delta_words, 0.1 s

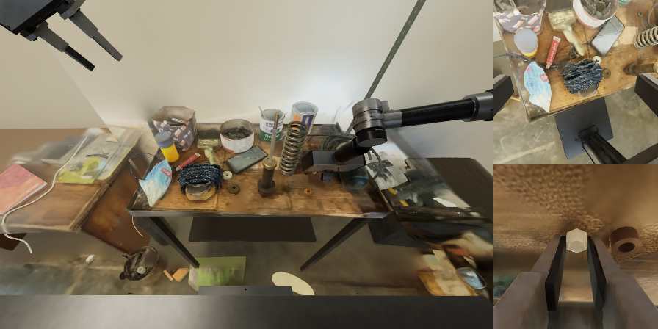R 259 480 405, 0 89 46, -100 0 0, 13. L -292 106 379, 35 89 29, 93 -29 -24, 82. Base. Head 0 48. Camera 496, 0 74 67, 100 0 0

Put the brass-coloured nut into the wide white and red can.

R up 6 near 5 tipaway 0 close 11 L right 0 tipaway 0 open 1 B500500500
